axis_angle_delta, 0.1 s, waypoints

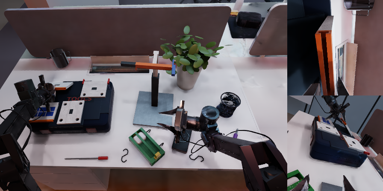R 389 -33 165, 15 99 -1, 90 -13 42, 35. L 551 480 146, 83 5 -55, 55 3 84, 11. Camera 4 -4 815, 61 6 -79, 5 -100 -3

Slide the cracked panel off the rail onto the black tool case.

right position: 0.0 0.0 -0.1; rotation: -0.56 -0.41 0.72 0.1; gripper: 3.6
left rotation: -0.97 0.22 -0.11 0.4; gripper: 5.0
